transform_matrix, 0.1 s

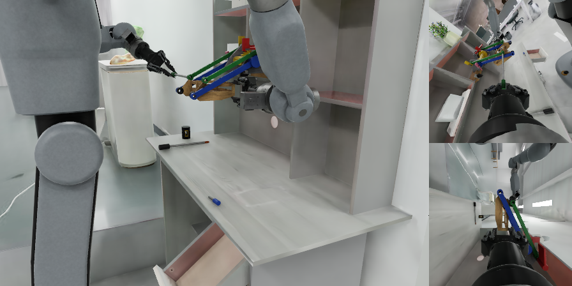R 471 9 285, -1 100 -2, 3 2 100, 41. L 384 332 312, 50 -72 -49, -70 0 -72, 15. Camera 25 -881 410, 38 88 -28, 92 -40 0
right matrix: -1.000 0.027 -0.007 0.471 -0.007 0.016 1.000 0.009 0.028 0.999 -0.016 0.285; gripper: 0.041
left matrix: -0.514 -0.697 0.500 0.384 -0.697 -0.001 -0.718 0.332 0.501 -0.717 -0.485 0.312; gripper: 0.015

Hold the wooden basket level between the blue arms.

right matrix: -1.000 0.027 -0.007 0.471 -0.007 0.014 1.000 0.009 0.027 1.000 -0.014 0.285; gripper: 0.000
left matrix: -0.515 -0.698 0.498 0.383 -0.695 -0.001 -0.719 0.323 0.502 -0.716 -0.485 0.312; gripper: 0.000
